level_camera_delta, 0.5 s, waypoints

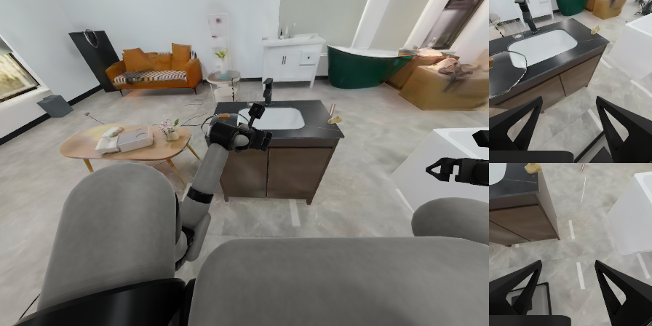R 620 399 322, 14 74 66, 98 0 -21, 89. L 44 375 506, 48 55 68, 81 1 -58, 89. Base. Camera 553, -3 72 70, 100 5 0

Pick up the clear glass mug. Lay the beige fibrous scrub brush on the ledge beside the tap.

R500500500 L500500500500500500500 B520505500
